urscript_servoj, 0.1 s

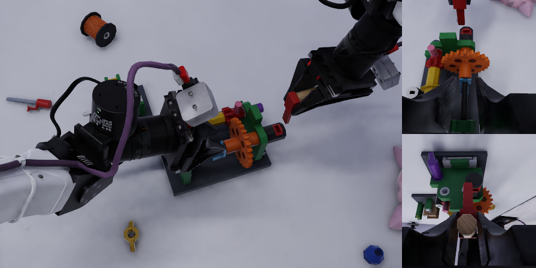R joints 7 116 106 -83 -15 78, 356 -179 154, -8 26 -96, -95 -32 0, 22. L joints -39 97 45 34 32 8, 298 -44 135, 30 -92 -26, -95 -31 2, 26. Camera 3 12 706, 47 -5 -88, -1 -100 5
servoj([0.1228, 2.0294, 1.8442, -1.4404, -0.2705, 1.3637]) # right
rq_move(193) # right
servoj([-0.6861, 1.6950, 0.7922, 0.5961, 0.5549, 0.1422]) # left
rq_move(180) # left

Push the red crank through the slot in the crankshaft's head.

servoj([0.1356, 1.9776, 1.8058, -1.4509, -0.3354, 1.3760]) # right
rq_move(255) # right
rq_move(181) # left
